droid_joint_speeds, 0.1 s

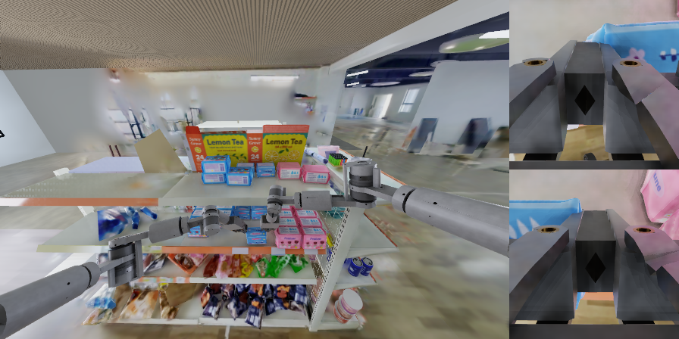R joints -11 88 0 -54 56 66 79, 703 -58 102, 47 3 -88, 1 -100 -3, 0. L joints 36 80 -30 -75 -34 62 -71, 701 73 93, 42 -36 -83, -16 -93 33, 0. Torso joints 151. Base. Camera 96 -1 792, 90 2 -44, 1 -100 -1

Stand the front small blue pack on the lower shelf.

[-0.07, 0.06, 0.01, 0.16, -0.03, -0.11, -0.06, 1.00, 0.06, 0.03, 0.01, 0.13, 0.04, -0.18, 0.05, 1.00, 0.000, 0.000, 0.000, 0.00]
